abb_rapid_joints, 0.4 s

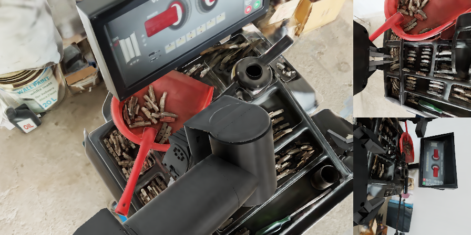R joints 45 -8 -7 -148 -9 26 7, 356 -231 153, 95 15 -26, 16 -99 1, 107. L joints -87 23 -101 -106 23 89 -55, 436 116 102, 3 18 -98, -99 -9 -5, 9. Camera 292 234 809, 34 -26 -90, -58 -81 1
T_ROB_R: MoveAbsJ [44.7,-8.0,-6.6,-147.6,-8.9,26.3,6.7], vmax, fine, tool0;
T_ROB_R: g_MoveTo 106.6;
T_ROB_L: MoveAbsJ [-86.7,23.3,-101.1,-106.2,23.5,89.2,-54.7], vmax, fine, tool0;
T_ROB_L: g_MoveTo 9.0;

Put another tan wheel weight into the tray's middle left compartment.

T_ROB_L: MoveAbsJ [-87.9,13.5,-108.2,-79.4,92.2,88.6,11.8], vmax, fine, tool0;
T_ROB_L: g_MoveTo 0.0;
